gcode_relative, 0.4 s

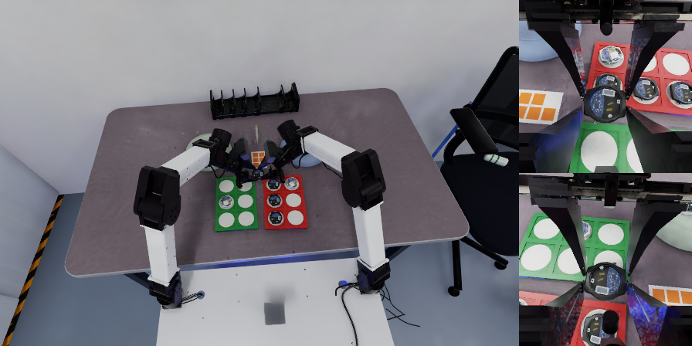R 383 2 90, -7 70 -71, 100 9 -1, 46. L 381 32 90, 5 -71 -71, -100 -9 2, 49. Camera -169 34 919, 55 -2 -83, -6 -100 -1

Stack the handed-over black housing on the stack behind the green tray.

T1 G91 G1 X0.4 Y-0.4 Z-0.5 A-0.1 B-0.2 C-0.1 S36.2
T2 G91 G1 X-0.1 Y-0.5 Z0.4 A0.0 B0.0 C0.0 S32.6
